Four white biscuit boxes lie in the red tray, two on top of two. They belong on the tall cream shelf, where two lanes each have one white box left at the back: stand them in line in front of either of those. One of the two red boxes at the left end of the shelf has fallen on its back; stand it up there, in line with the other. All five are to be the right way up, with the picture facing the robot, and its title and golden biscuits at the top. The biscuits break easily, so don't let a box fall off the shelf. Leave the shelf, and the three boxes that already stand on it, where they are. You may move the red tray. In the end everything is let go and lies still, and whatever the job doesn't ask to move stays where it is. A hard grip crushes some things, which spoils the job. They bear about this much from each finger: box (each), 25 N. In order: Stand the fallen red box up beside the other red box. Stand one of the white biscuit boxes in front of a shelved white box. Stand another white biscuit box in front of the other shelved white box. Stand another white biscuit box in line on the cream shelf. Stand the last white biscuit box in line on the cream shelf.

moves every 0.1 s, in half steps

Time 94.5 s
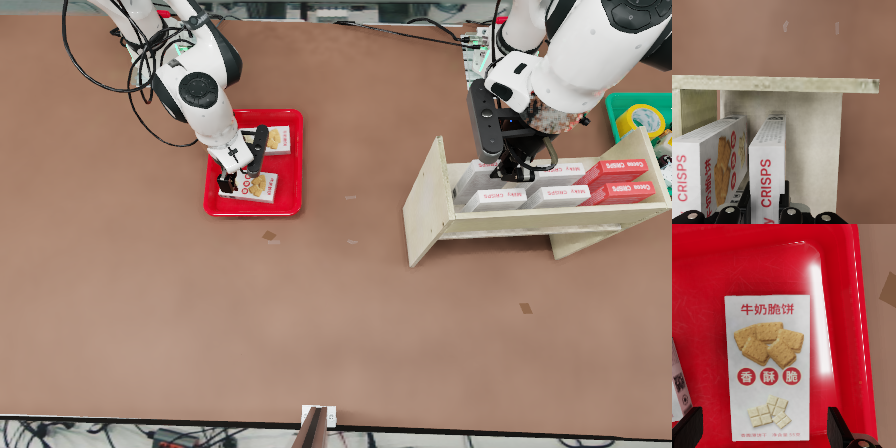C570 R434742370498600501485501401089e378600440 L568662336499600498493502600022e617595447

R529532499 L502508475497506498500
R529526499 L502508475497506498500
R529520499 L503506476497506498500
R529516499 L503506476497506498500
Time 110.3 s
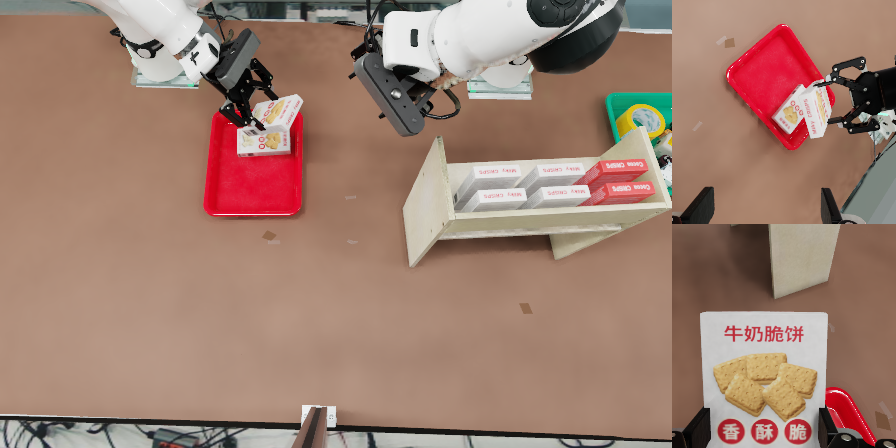C570 R463696386561576475461501408075e366592483 L508647365455585529436447556080e609599440

R512436503488510478500 L428490554522466514500
R515434498488510481500 L427502556520470510500
R518432495489508484500 L427514556518472509500
R524428489491510485500 L423522558518474509500
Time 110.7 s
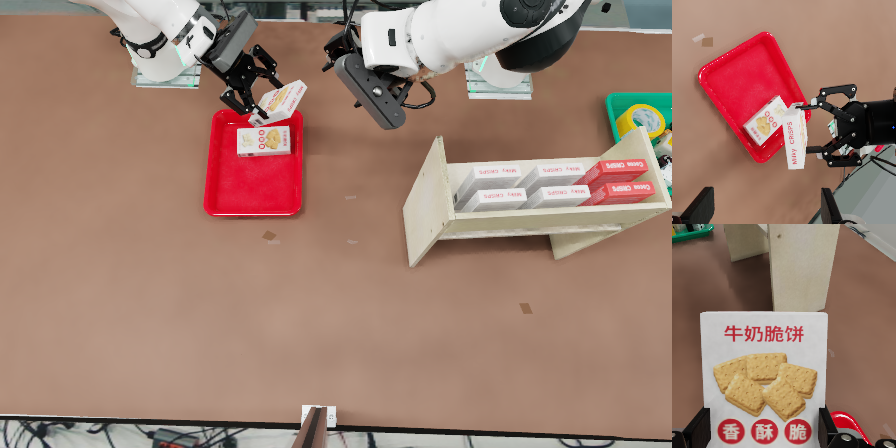C570 R467688387567568471458502409075e363592487 L496649371447580529433440544080e609598443

R518440486490508489500 L443516547516480508500
R523442479493506493500 L451524540513486506500
R523448474493504496500 L460526534510490504500
R525450471497504498500 L462526530507490504500
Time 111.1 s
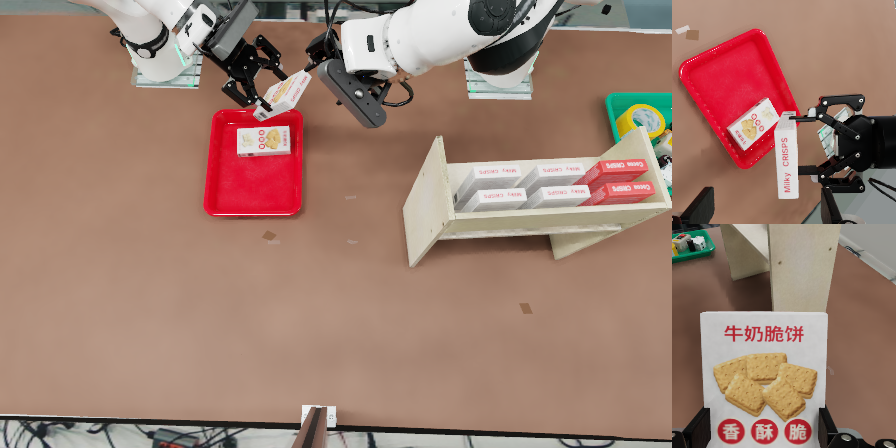C570 R470681387570564468457502410075e362593488 L489655375445578529432438539080e608598444

R524454473 L461524528507492504500
R519464474 L468516525508492503500
R516472475 L473510521508494503500
R511476474 L473506516508494503500
